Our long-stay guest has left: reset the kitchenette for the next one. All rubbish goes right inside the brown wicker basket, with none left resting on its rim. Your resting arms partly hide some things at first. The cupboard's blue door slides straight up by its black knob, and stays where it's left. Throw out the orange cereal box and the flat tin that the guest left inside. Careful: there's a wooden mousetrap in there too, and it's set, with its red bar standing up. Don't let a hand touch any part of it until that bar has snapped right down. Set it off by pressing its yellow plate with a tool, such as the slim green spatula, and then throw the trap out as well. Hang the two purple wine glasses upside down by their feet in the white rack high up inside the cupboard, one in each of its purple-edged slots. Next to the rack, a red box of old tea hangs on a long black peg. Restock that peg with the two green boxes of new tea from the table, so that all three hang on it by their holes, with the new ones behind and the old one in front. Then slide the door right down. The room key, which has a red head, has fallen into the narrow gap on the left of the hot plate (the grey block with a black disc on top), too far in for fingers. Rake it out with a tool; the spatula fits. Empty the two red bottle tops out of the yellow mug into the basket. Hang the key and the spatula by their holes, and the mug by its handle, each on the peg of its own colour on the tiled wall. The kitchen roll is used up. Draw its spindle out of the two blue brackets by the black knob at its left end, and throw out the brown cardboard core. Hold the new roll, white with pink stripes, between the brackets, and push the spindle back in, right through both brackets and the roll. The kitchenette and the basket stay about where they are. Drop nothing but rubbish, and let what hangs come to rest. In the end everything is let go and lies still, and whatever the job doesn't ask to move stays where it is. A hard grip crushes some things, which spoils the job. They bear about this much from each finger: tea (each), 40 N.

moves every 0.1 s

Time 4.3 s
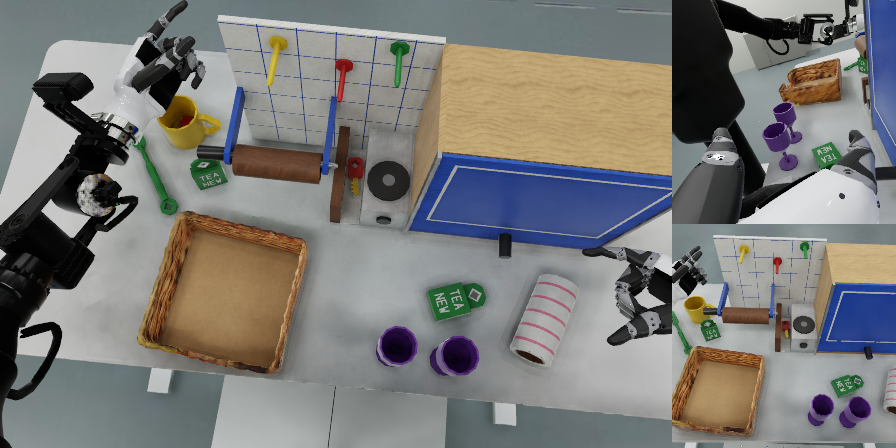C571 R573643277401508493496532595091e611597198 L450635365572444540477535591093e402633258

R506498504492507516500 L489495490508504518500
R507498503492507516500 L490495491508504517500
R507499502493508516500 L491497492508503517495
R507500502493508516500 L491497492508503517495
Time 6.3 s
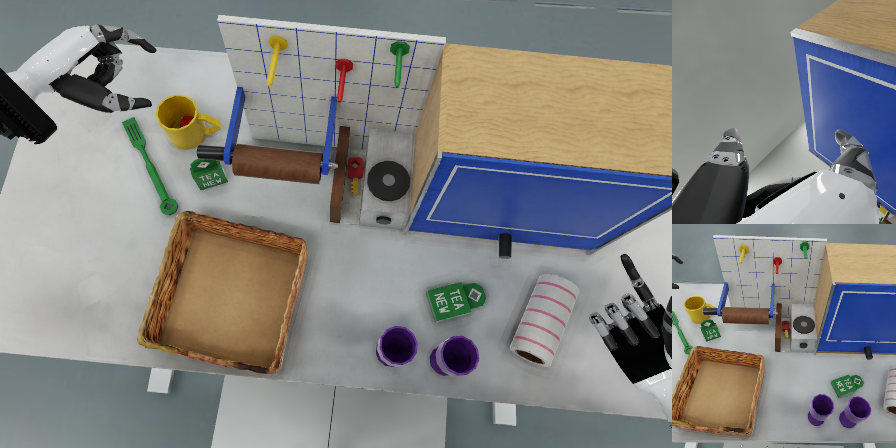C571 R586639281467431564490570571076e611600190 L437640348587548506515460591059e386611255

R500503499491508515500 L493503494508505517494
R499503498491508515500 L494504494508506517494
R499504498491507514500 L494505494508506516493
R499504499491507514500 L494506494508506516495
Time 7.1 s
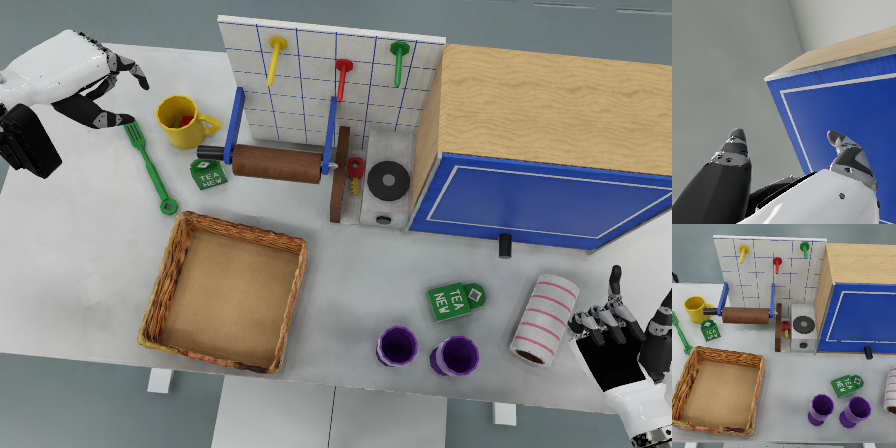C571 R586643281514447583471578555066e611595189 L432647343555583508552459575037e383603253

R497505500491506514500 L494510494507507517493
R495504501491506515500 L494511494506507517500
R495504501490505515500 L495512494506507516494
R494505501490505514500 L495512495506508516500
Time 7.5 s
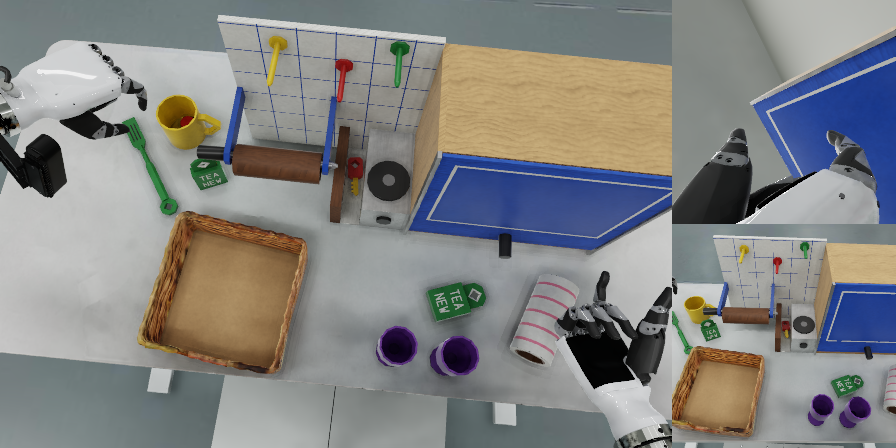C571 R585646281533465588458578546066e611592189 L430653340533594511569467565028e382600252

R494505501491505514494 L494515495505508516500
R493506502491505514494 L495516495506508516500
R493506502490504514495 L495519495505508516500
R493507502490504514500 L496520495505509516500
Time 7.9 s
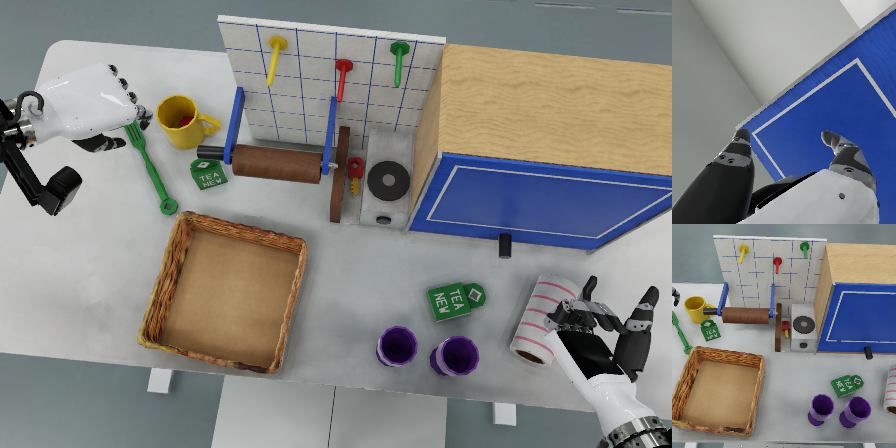C571 R583650281546488588445574539058e611590190 L427661338511598516582482554028e382599253

R492507503491504514495 L498523496505509515500
R491509504490505514500 L500526496504508514500
R490510504490505514493 L501527497504506512500
R488511505490504515494 L502526497503505510500
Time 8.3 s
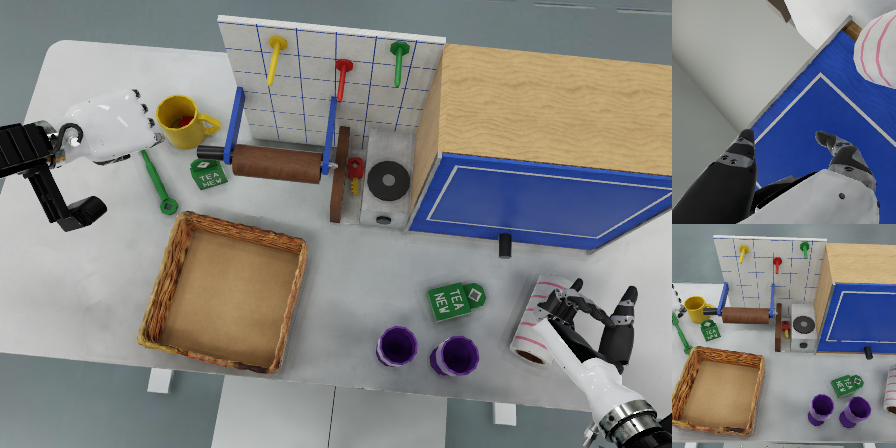C571 R580655282553513584433566532050e611591191 L426672337494597523590495544028e384601254

R487514506491504514500 L502524497502504507500
R488515507491505514500 L503521499503503506500
R485518509490506514500 L502513499501501504500e505496506
R484518511491506513500e500534510 L503505498e504492505
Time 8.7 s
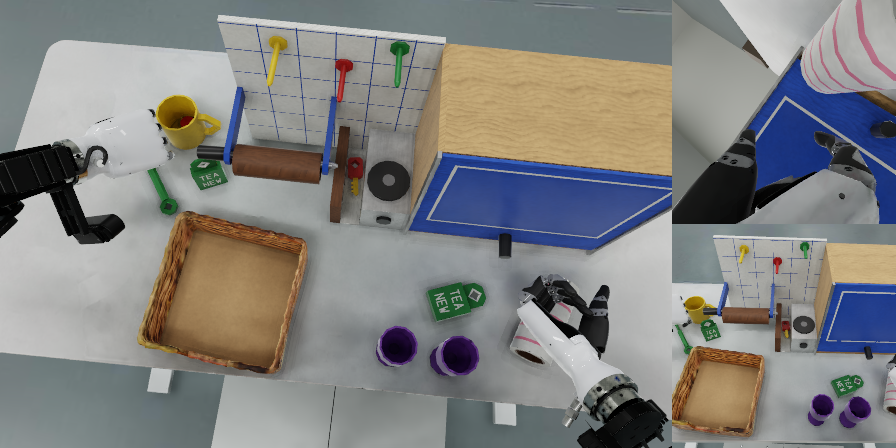C571 R576662285556535575423556530048e611598195 L426679336487596525591501542028e385601256

R481520512493507513500e497542512 L502497502
R480530506491508512500 L502498501
R480524510494508510500
R482517512497506507500
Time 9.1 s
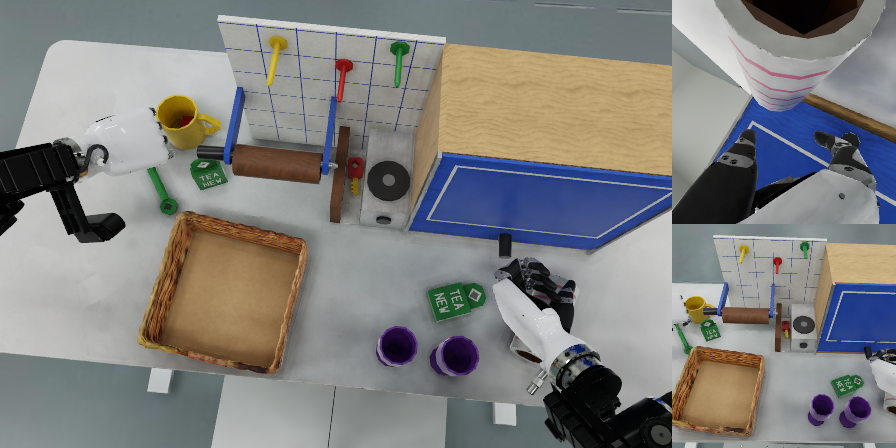C571 R571671288558549565420549534048e610612200 L426679337487596526591501541028e386600256

R487510508499503504500e491527507
R490508507500503503500e491525505
R490515502498504503500 Le503493503
R491511504498504502500 Le503493503
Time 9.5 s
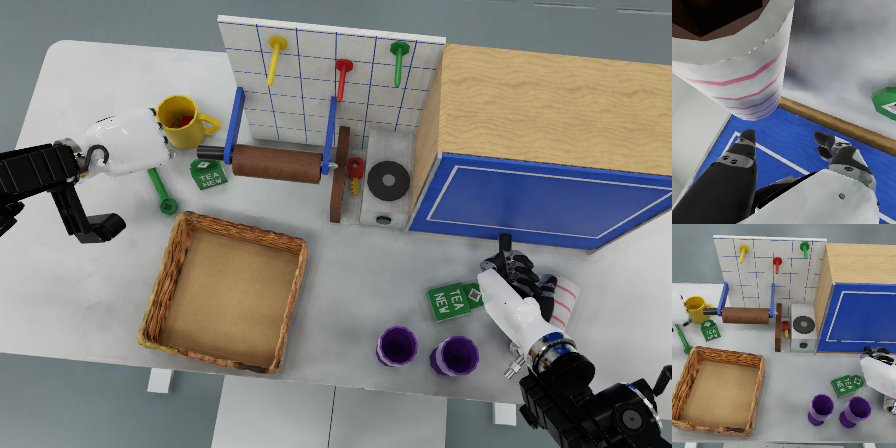C571 R567676291559553560420546538048e606622203 L426679337488596526591501542028e386599257

R493504504
R494502505500502501500
R496505504 L499502499
R495504504501502501500
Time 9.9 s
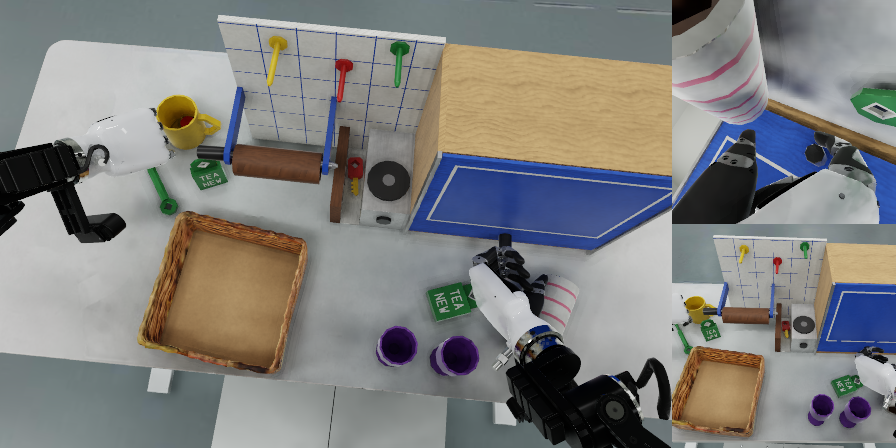C571 R565678292561554558421546540048e604625206 L426679336487596526591501541028e386599257

R496504504501503501500
R495504503
R496504503500502500500
R497503503
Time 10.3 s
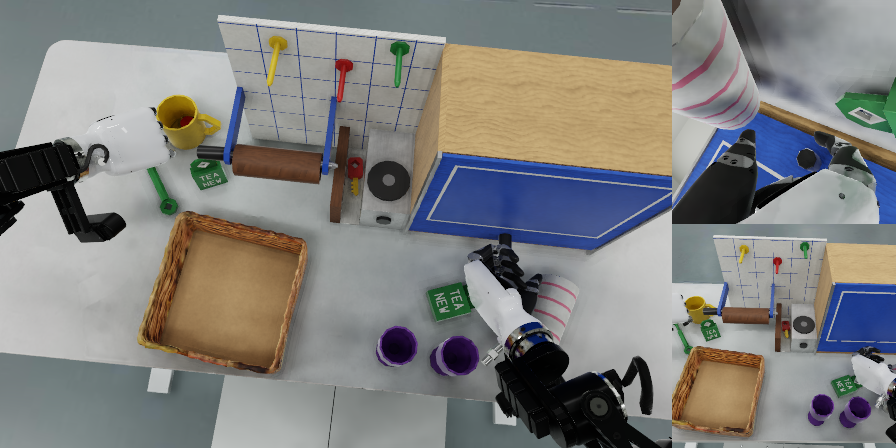C571 R564680293562554556422545543048e602628207 L426678337487596526591501541028e386599257

R497500503 Le502494502
Le502495502
hold
hold
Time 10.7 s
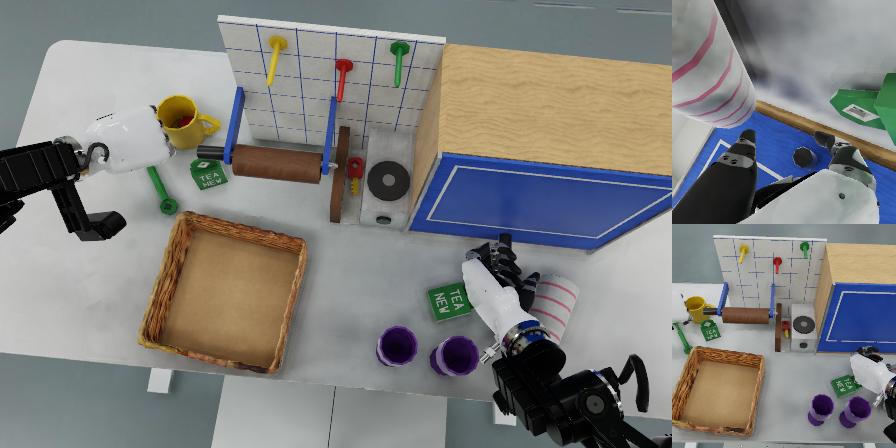C571 R563680294562554556422545543048e602629208 L427678337488596526591501541028e387598258

L499502498
L499502498
hold
hold
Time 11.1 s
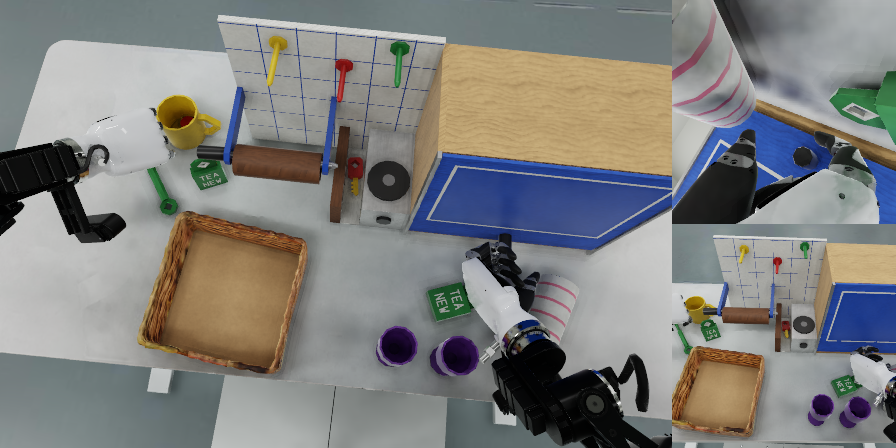C571 R563679294562554556422545543048e602629208 L426679337487596526591501541028e387598258

hold
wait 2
R505501508
R511502516
R510495516502500501500
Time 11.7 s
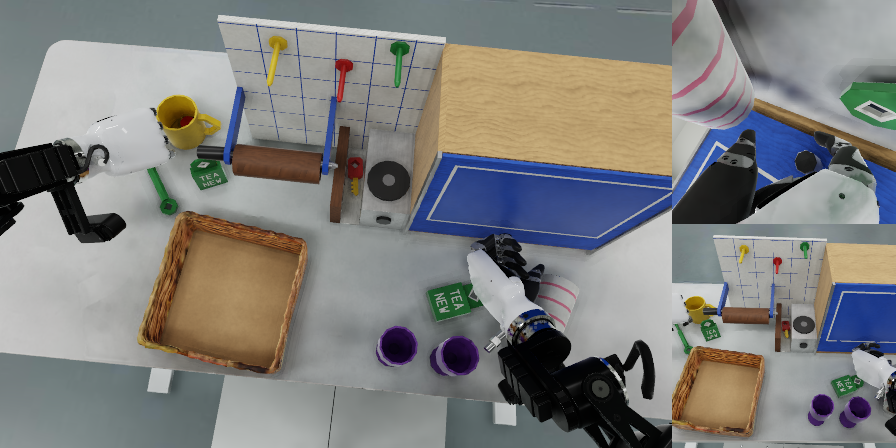C571 R566680298562554556422545543048e602628208 L426679337487596526591501541027e387598258

R507489511504500502500
R504483504510501503500
R504478500517502505500e500508471
R505475498520503506500e497511464
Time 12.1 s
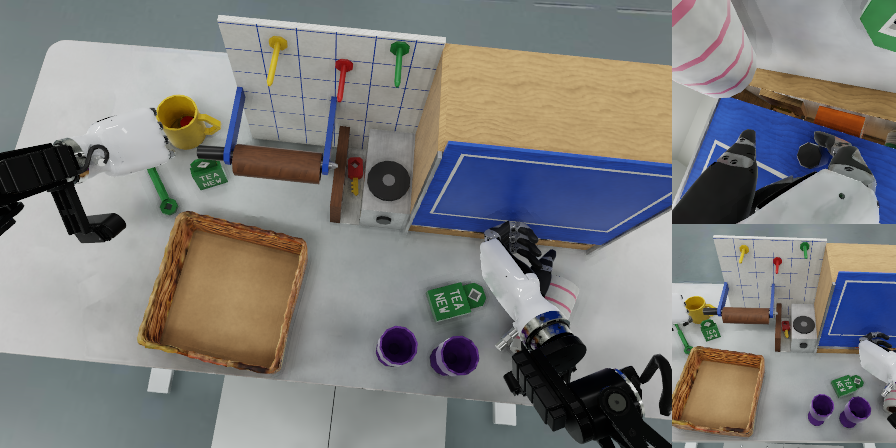C571 R567671301560546565420531551048e602629202 L426679337487596526591501541027e387598258

R503483493517503506500
R502483492516503506500
R502478495518502506500
R502473496518502506500e492508475
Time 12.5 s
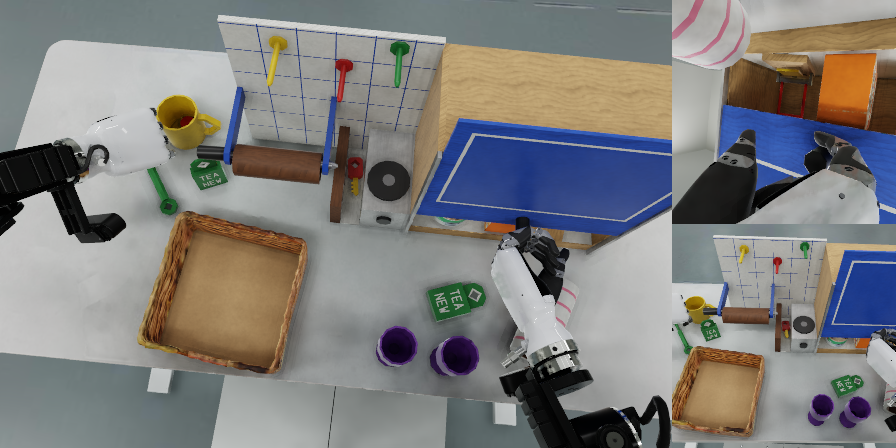C571 R568661299559532574420510559048e601631192 L426679337487596526591501541027e387598258

R502470496518502506500e490510478
R501466496517502506500
R501462497517501506500
R500454499516500506500
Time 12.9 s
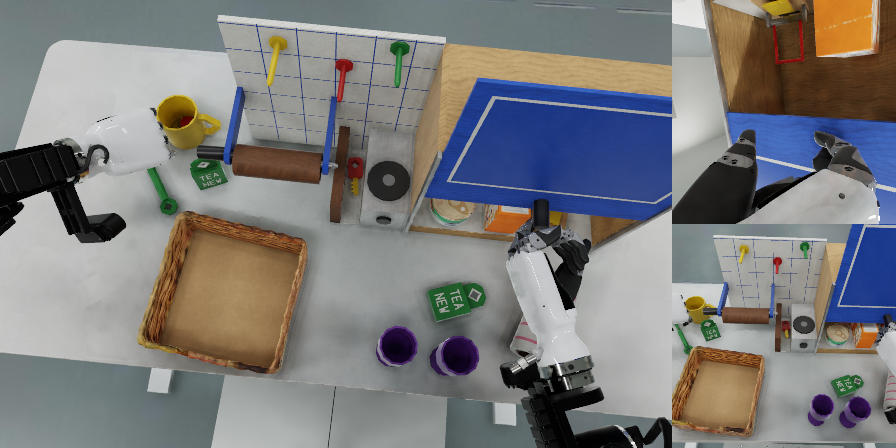C571 R569646299559518579422488561048e598633186 L426679337487596526591501541027e387598258

R500453499514500506500
R499456500510499504500
R499462500505498502500
R499469500503498501500e501497498
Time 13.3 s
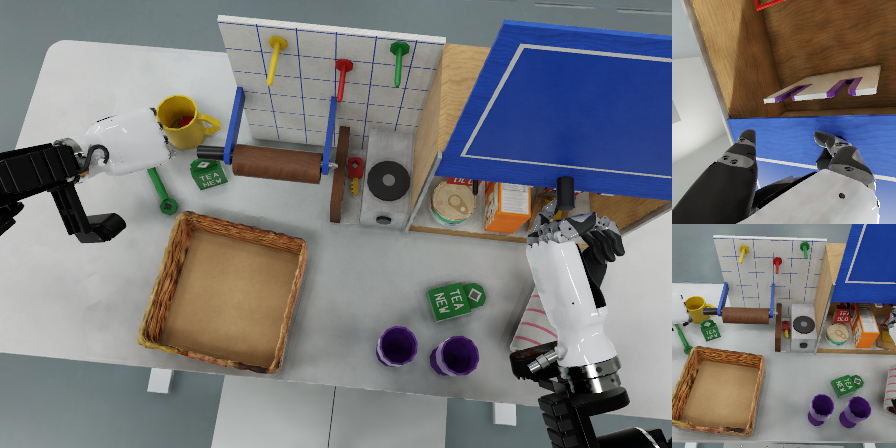C571 R569630299557512581422478558048e599632185 L426679337487596526591501541027e387598258

R499475500503498501500e498502497
R499482499
R499481499502499501500
R498486499
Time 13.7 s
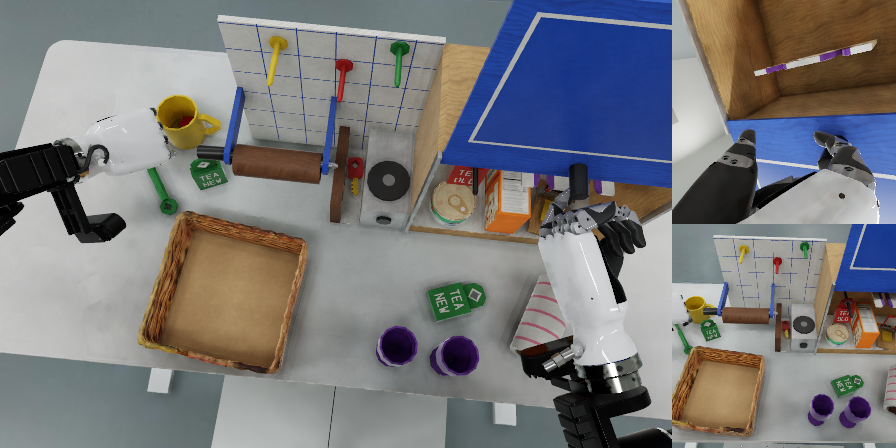C571 R569624299556512582422476557048e599631185 L426679337487596526591501541027e387598258

R498492500e498503499
R498495500e497504499
R498496499
R499496499
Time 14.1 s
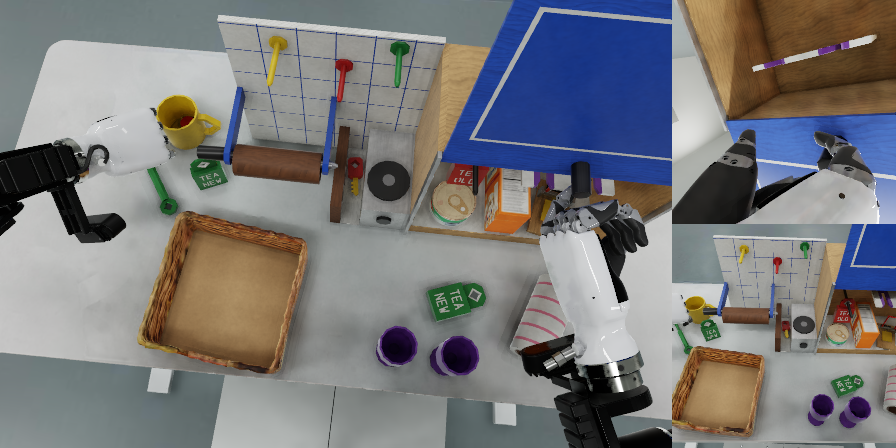C571 R569623299556512582422476557048e599632185 L426679337487596526591501541027e387598258

R499496499
R499497499
R499498500
hold
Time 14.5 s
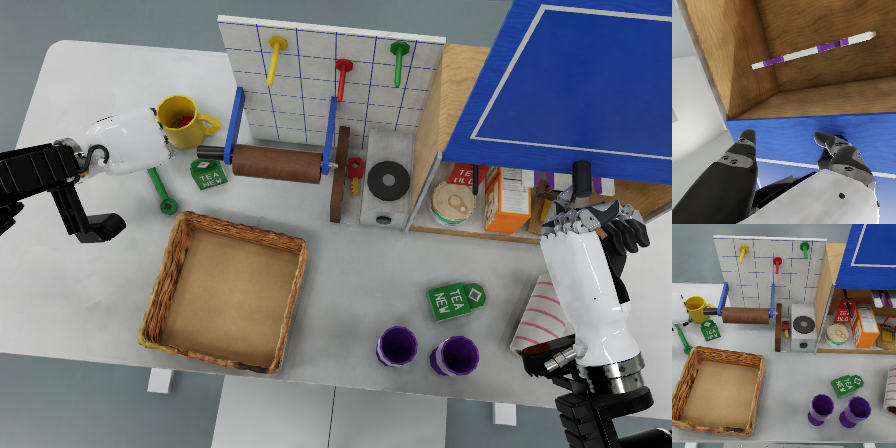C571 R569622299556511582421475557048e599632185 L426679337487596526591501541027e387598258

hold
R499502497 L497506501500497500500
R498506494 L495513501501493499500
R499507495 L497517499500496500500
R501507499 L500517498
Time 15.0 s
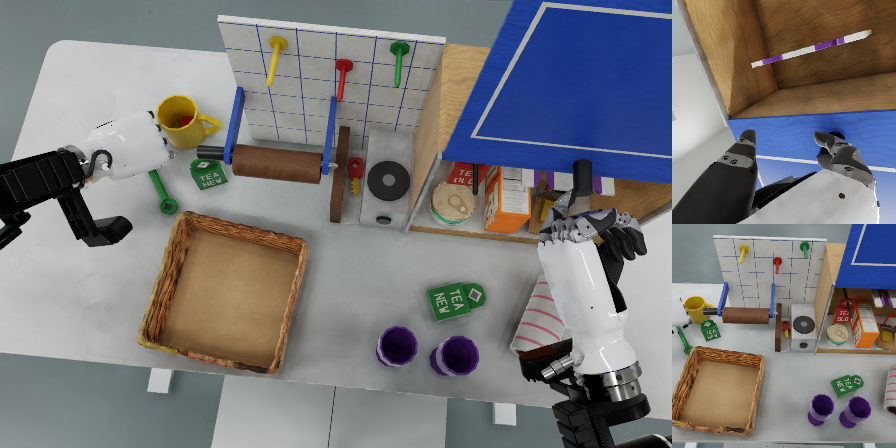C571 R568622297555509583421474555048e598632183 L425683337487596526589500546027e387599258

R502506500e493508496 L499512500
R502506500e492509495 L499510500
R502507500 L499509500
R502507500 L499510500
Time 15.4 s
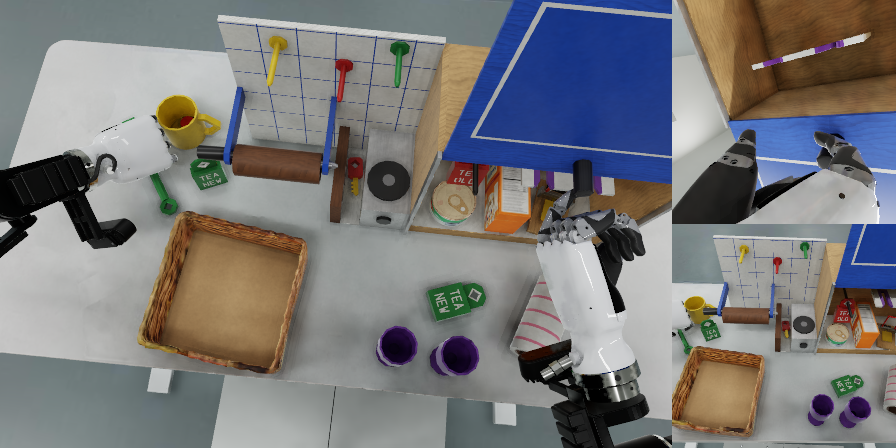C571 R568623297555510583421474555048e597634182 L425686337487596526589500546027e388601259

R503504501 L499507500499500500474
R502502500 L499503500499500500474
L500501500500500500491
L500501500500500500491
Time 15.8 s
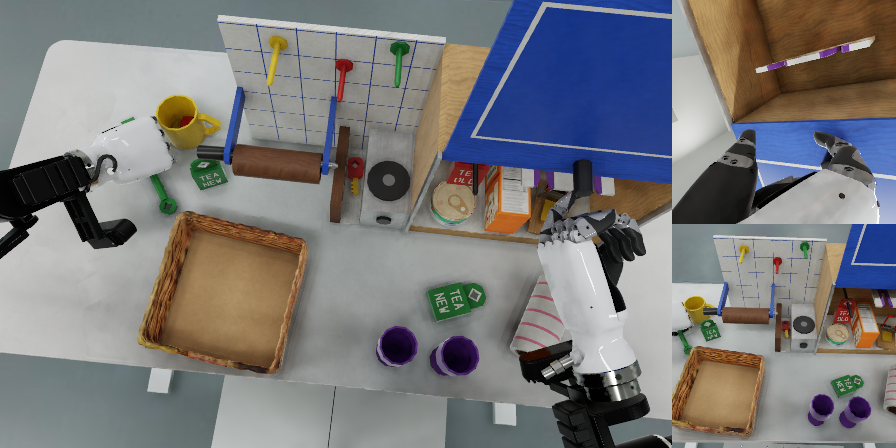C571 R569624297556511582421475556048e597634182 L425687338487596526589500547012e388602259

L500502499500500500491
L500502499
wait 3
L498492498
L495484497
Re494506498 L493477500
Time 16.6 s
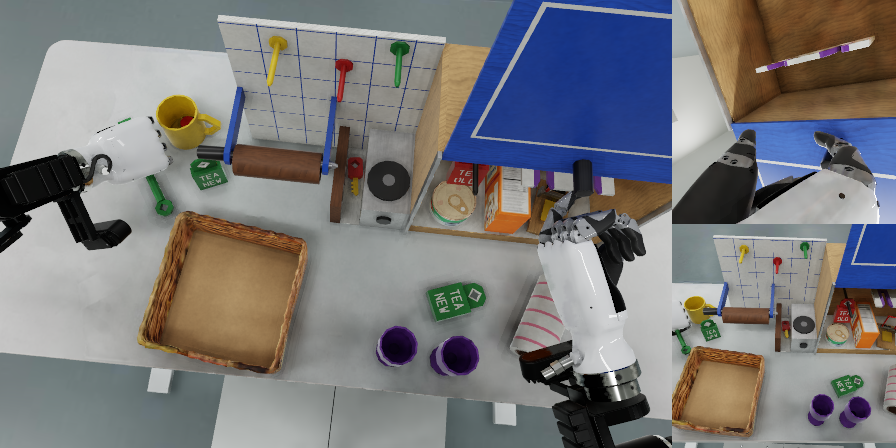C571 R569624297555511583421475556048e596634182 L424684336486596525589501546012e387600258

Re493507498 L494478501e495484495
R499502500 L496481500
L497488501
L497491501
